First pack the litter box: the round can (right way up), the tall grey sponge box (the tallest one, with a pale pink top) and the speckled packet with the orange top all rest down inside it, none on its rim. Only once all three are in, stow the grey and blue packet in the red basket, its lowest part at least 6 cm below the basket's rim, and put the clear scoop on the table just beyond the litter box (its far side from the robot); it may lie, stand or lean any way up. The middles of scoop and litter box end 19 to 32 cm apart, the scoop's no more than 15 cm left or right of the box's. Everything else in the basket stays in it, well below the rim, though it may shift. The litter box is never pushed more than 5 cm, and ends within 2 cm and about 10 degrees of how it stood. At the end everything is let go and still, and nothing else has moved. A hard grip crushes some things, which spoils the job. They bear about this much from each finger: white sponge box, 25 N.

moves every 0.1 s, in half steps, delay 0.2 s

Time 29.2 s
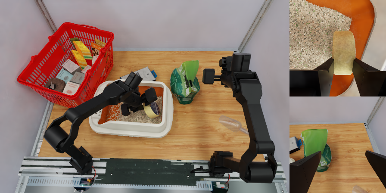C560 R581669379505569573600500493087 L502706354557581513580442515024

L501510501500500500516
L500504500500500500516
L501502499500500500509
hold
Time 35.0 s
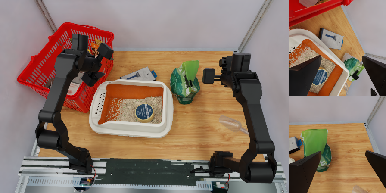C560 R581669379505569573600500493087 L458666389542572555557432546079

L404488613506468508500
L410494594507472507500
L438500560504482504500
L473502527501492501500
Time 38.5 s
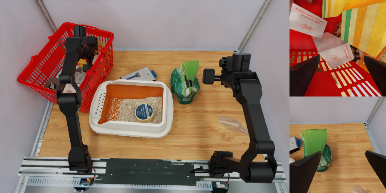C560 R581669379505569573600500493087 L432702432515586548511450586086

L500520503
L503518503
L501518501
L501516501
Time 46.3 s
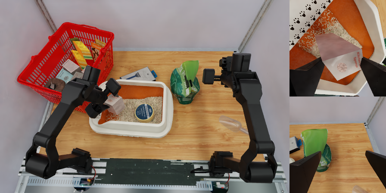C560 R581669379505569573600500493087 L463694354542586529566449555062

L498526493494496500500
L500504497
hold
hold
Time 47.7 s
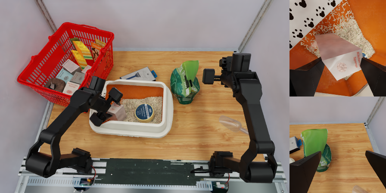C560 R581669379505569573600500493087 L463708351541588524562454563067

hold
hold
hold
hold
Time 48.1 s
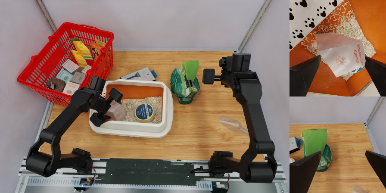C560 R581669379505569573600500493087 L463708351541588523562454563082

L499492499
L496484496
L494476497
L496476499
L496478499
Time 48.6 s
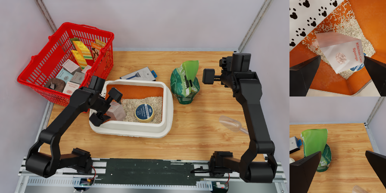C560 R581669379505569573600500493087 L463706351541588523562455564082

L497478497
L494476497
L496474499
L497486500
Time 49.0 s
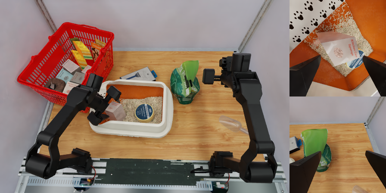C560 R581669379505569573600500493087 L462702350541588523562455564082

L500494500
hold
hold
hold
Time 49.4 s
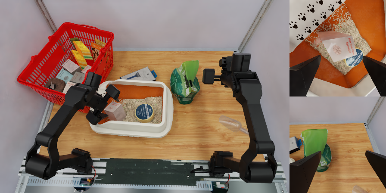C560 R581669379505569573600500493087 L461700350541588523562455564082

L499474499506500503500
L492426490519502506500
L491412486522502506500
L494448489513500504500
L497488497
hold
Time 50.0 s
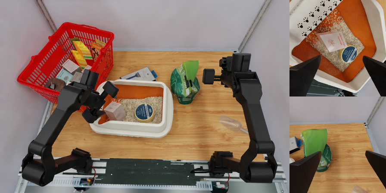C560 R581669379505569573600500493087 L461688348538587531565450558082

hold
hold
hold
L500496506
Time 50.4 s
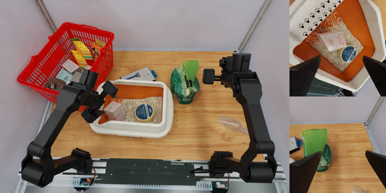C560 R581669379505569573600500493087 L460687348538587532565450558082

L501484528504496498500
L502466558511494497500
L500448586515490495500
L496438609519488493500
L488432624522486493500
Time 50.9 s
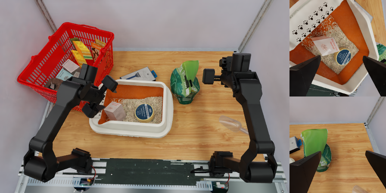C560 R581669379505569573600500493087 L461683356538585537562447558082

L479430637524486495500
L471432643525484496500
L462434644527484494500
L452442637525484496500
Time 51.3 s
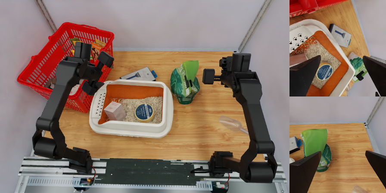C560 R581669379505569573600500493087 L457670382537576553554436555082

L447452625523486499500
L446462608521488500500
L454466587518490500500
L461478564513492501500
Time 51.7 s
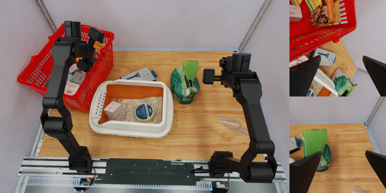C560 R581669379505569573600500493087 L448660409532565569547426549082

L477488538508496500500
L491496516
L499498504
hold
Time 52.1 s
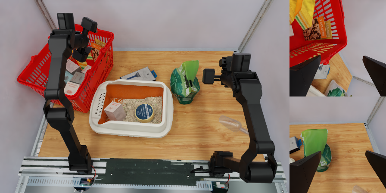C560 R581669379505569573600500493087 L441657421528560575545423545082

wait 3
L495512514499492501500
L484542553494474500500
L471578595491454498500
L459608617491440495500
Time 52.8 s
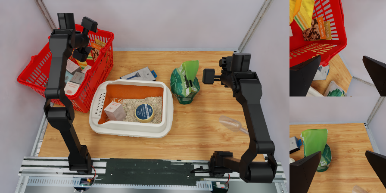C560 R581669379505569573600500493087 L440659424526560576544423546082

L458618613496438496500
L465602590500446497500
L480568555501464499500
L491524522503484500500
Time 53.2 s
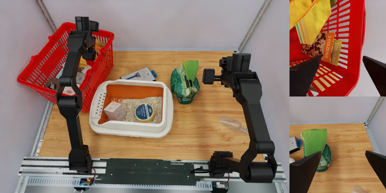C560 R581669379505569573600500493087 L433680445496564577521425563082

L499500504
hold
hold
L497498500
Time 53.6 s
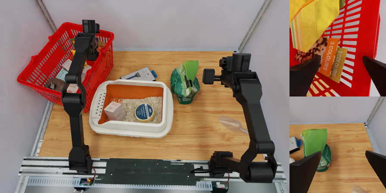C560 R581669379505569573600500493087 L431686450488563577514424564082

hold
hold
L497510503495506509495
L496524504492510517495
L497518503495508514495
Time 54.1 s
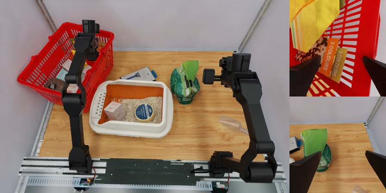C560 R581669379505569573600500493087 L431686450488563577515425564080

L499518504496508513495
L497524506494510516495
L499518504494508513495
L497520506496506507495
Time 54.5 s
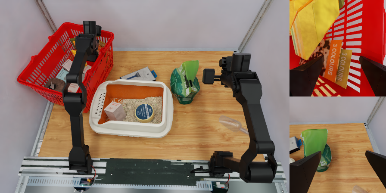C560 R581669379505569573600500493087 L430690450486565575526429566069

L499520510499504504495
L497520506499498501495
L493518499497494500495
L491508489497486497495
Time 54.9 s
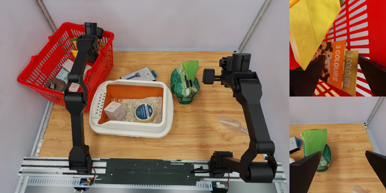C560 R581669379505569573600500493087 L430695451485566574533433566060

L484504482496482496495
L488500486497486497495
L488504492497488497495
L487510494496486499495
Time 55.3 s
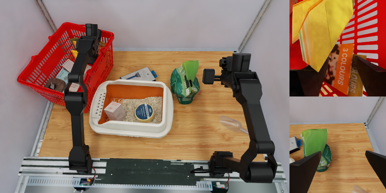C560 R581669379505569573600500493087 L427697449480568571525434571050

L485510492497486497495
L491508495499492499495
L496506499499498499495
L500504500499500501495
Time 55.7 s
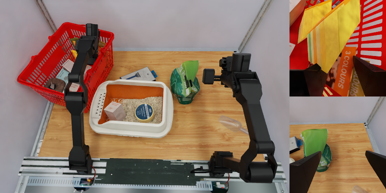C560 R581669379505569573600500493087 L425697448475569568518435573040

L500502500500500500495
L501504499499500501495
L500504500497500500495
L500500500500500500495
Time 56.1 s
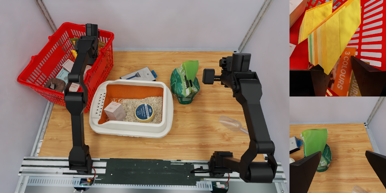C560 R581669379505569573600500493087 L425697448474569568518435574032

L501508499497500500495
L500504500500500500495
L500502500500500500495
L500506500500500500495
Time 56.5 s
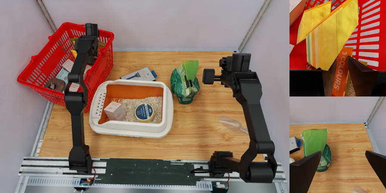C560 R581669379505569573600500493087 L425697448474569568518434573022

L500502500500500500495
L500502500500500500495
L501498501500500500495
hold
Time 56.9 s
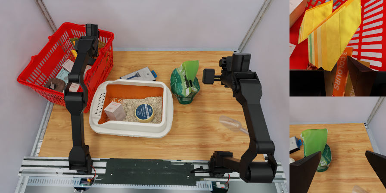C560 R581669379505569572600500493087 L425697448474569568518434573012

L500498500500500500495
L499500499500500500495
hold
hold
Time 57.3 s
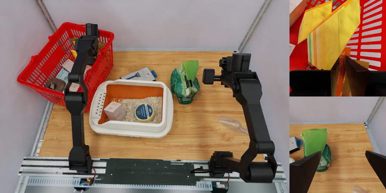C560 R581669379505569572600500493087 L425697448474569568518434573008

hold
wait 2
L501490499
L500480494503500500500
L501474493
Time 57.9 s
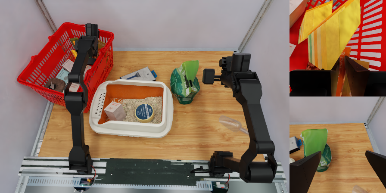C560 R581669379505569572600500493087 L425697448474569568518435574008

L501470493506500500500
L501464493508500500495
L497462492508500500495
L501474496
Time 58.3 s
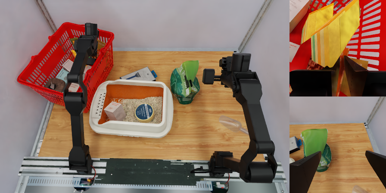C560 R581669379505569572600500493087 L424695446474569567518435574004

L501484499
L500500500500500500500
hold
L500494500
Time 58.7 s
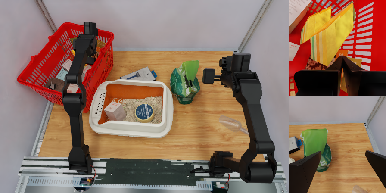C560 R581669379505569572600500493087 L424692445474568569518433573000

L500488503
L499488501
L500488500
L501490501
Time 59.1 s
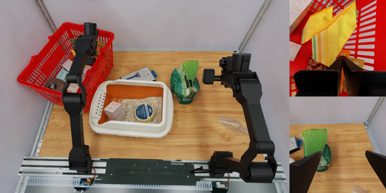C560 R581669379505569572600500493087 L424693445474569568518434573000

L499492501
L500492500
hold
hold
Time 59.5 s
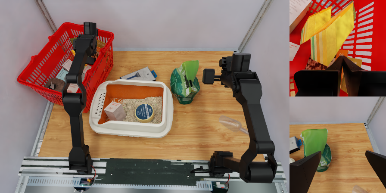C560 R581669379505569572600500493087 L424692445474568569518434573000

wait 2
L509500505498514509526
L515502508494526516526
L519502509494532519520
L520504507492528517500
L512512508496516510500
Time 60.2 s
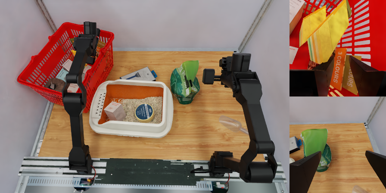C560 R581669379505569572600500493087 L426692446477568570530437571028

L503516508500506503500
L500518506
L497514503
L499514504499500501500
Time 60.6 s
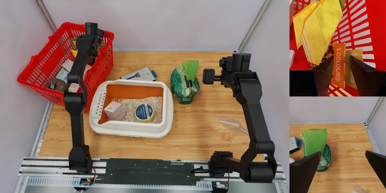C560 R581669379505569572600500493087 L428694447481568571541440569030

L497516503
L496510499496498504495
L493506493495498506495
L494504492495498506494
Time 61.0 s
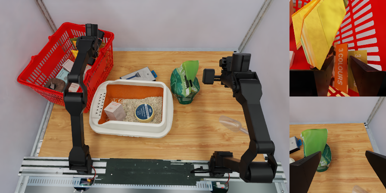C560 R581669379505569573600500493087 L428697448480569570541441569028

L495504493
L494504495496498504495
L494506495496498504500
L494506495495498506500
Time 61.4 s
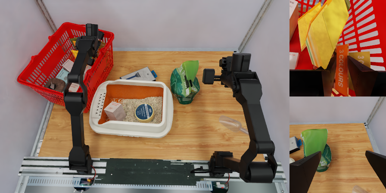C560 R581669379505569573600500493087 L426697447477570568542444571020

L491508495496498504500
L493504496497500506500
L493510496496498504500
L493510496495498506500
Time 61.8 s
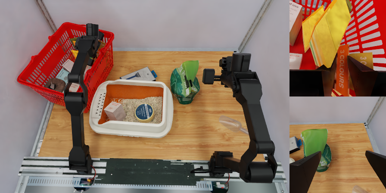C560 R581669379505569573600500493087 L425697446474570566544447573020

L491510495495498506500
L494506497496500504500
L493508496496498504500
L494504497
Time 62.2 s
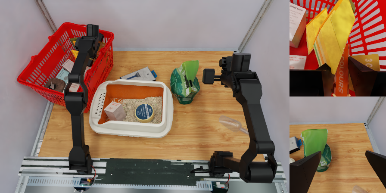C560 R581669379505569573600500493087 L423699445471571564545451575020

L499504499
hold
hold
hold
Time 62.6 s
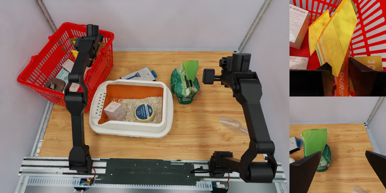C560 R581669379505569573600500493087 L422699444469571563545453576020

L500502500500500500495
L499498499500500500495
L500500500500500500495
L503496500500500500495
L500496500500500500495
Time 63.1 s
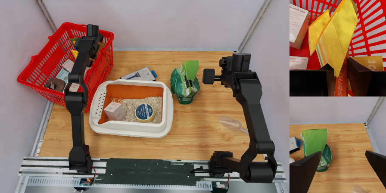C560 R581669379505569573600500493087 L422699444469572563545453576013

L500498500500500500495
L499498499500500500495
hold
L499490499503500500500
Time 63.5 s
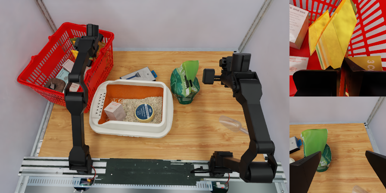C560 R581669379505569573600500493087 L422699444469572563545453576000

L503480500506500500500
L501472499507500501500
L503470497507500501500
L503476497506500500500
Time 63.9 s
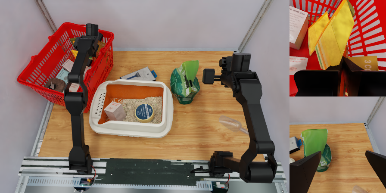C560 R581669379505569573600500493087 L423697444469570564545451575000

L503474497507500501500
L501484499
L500494500
hold
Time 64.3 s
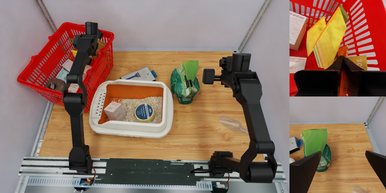C560 R581669379505569573600500493087 L423692444469567567545448572000

hold
hold
L504480496501502501500
L509428481509510505500
L515364462516518512500
